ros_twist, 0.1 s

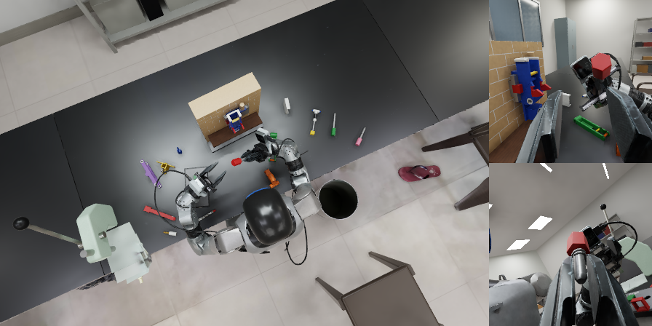R 232 -20 221, -6 82 56, 74 42 -53, 10. L 234 73 224, 30 -92 26, -95 -32 -4, 35. Camera 17 69 1189, 20 -8 -98, -41 -91 -1

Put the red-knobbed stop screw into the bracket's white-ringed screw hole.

right_twist: {linear: {x: 0.000, y: 0.000, z: -0.010}, angular: {x: 0.00, y: 0.00, z: 0.00}}
right_gripper: {position: 0.000}
left_twist: {linear: {x: -0.021, y: -0.048, z: -0.012}, angular: {x: -0.39, y: 0.20, z: -0.18}}
left_gripper: {position: 0.037}
